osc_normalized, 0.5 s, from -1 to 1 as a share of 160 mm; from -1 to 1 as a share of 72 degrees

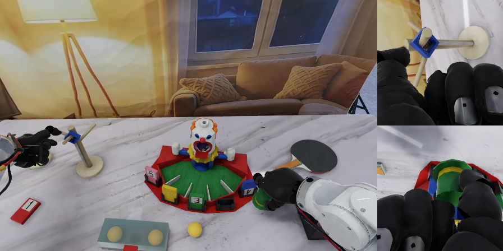R 421 -211 106, 2 17 -98, -100 0 -2, 35, tips -60 -106 192, -47 -152 202, -50 -116 104, -25 -109 113, -14 -106 107. L 551 380 189, 79 -54 -29, 11 59 -80, 45, tips -30 110 212, -14 156 214, -23 116 122, -2 109 119, 11 106 111. Camera 82 -8 695, 72 1 -69, 0 -100 -1

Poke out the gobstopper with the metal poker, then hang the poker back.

[-0.103, -0.046, -0.389, -0.001, 0.001, 0.000, 0.44, 0.000, 0.000, 0.000, 0.000, 0.000, 0.000, 0.000, 0.000, 0.000, 0.000, 0.000, 0.000, 0.000, 0.000, 0.000, 0.000, 0.000, 0.000, 0.000, 0.000, 0.000, 0.09, 0.000, 0.000, 0.000, 0.000, 0.000, 0.000, 0.000, 0.000, 0.000, 0.000, 0.000, 0.000, 0.000, 0.000, 0.000]
